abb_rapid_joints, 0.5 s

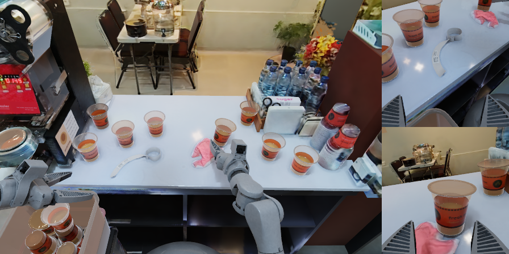R joints -79 -4 -6 -135 25 -54 -21, 621 -156 74, 93 8 -36, 2 -99 -17, 89. L joints 124 56 -61 -127 -43 45 -50, 411 355 89, 57 -48 -67, -65 -76 -1, 119. Camera -41 -8 787, 73 -2 -68, -1 -100 2
T_ROB_R: MoveAbsJ [-78.7,-4.4,-6.2,-135.2,25.0,-54.4,-21.5], vmax, fine, tool0;
T_ROB_R: g_MoveTo 88.6;
T_ROB_L: MoveAbsJ [124.1,55.8,-60.5,-127.2,-43.3,45.0,-50.0], vmax, fine, tool0;
T_ROB_L: g_MoveTo 118.6;

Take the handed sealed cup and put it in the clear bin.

T_ROB_R: MoveAbsJ [-79.1,-4.2,-4.3,-135.9,26.3,-55.4,-20.6], vmax, fine, tool0;
T_ROB_R: g_MoveTo 89.7;
T_ROB_L: g_MoveTo 120.0;
